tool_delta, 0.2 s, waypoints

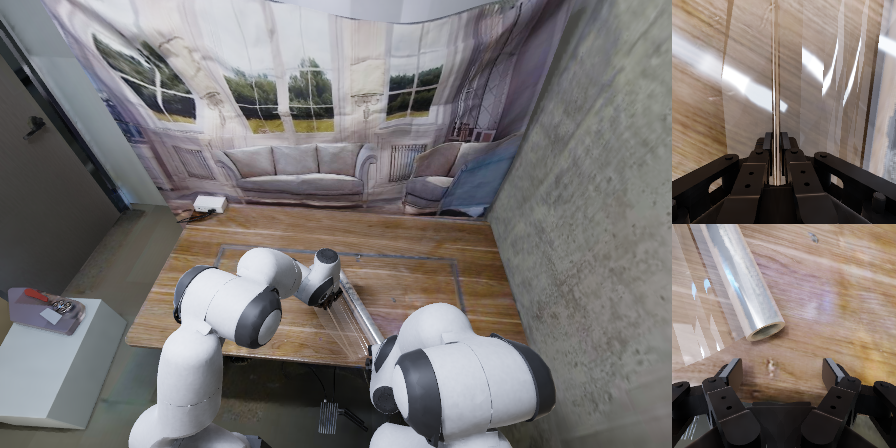R 194 1100 363, 18 80 57, 97 -24 3, 72. L -17 1122 561, -1 100 -1, 89 1 45, 7. Camera 1145, 1 75 66, 100 -2 0

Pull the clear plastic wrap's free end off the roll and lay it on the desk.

R500500500500500500499 L499501499499500500493
